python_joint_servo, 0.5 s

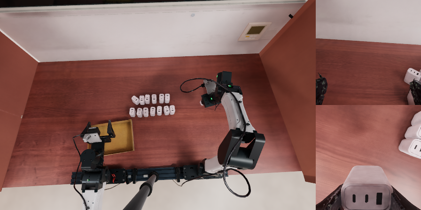R joints -12 98 74 -53 -7 -25, 360 -302 129, 25 7 -97, 26 -97 -1, 43. L joints -2 0 1 -7 -5 -2, 243 253 187, 99 5 -10, 5 -100 2, 93. Camera 49 -18 915, 36 -2 -93, -5 -100 0
right.servo_j([-0.205, 1.706, 1.294, -0.916, -0.119, -0.442])
right.gripper.move(0.043)
left.servo_j([-0.030, 0.002, 0.009, -0.123, -0.086, -0.036])
left.gripper.move(0.093)

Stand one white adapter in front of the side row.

right.servo_j([-0.322, 1.795, 1.286, -0.809, -0.040, -0.174])
right.gripper.move(0.030)
